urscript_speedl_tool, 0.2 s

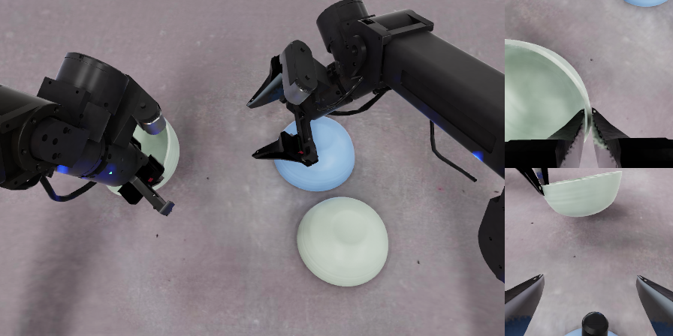R 7 510 352, -78 62 -7, -8 2 100, 88. L -134 510 270, 31 91 27, 69 -2 -72, 6. Camera 604, 0 87 49, 100 0 0

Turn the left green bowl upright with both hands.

speedl(in_tool([-0.021, -0.084, -0.120, 0.00, 0.00, 0.00]), a=5) # right
rq_move(0) # right
speedl(in_tool([-0.096, -0.007, -0.011, 0.23, -0.49, 0.05]), a=5) # left
rq_move(255) # left
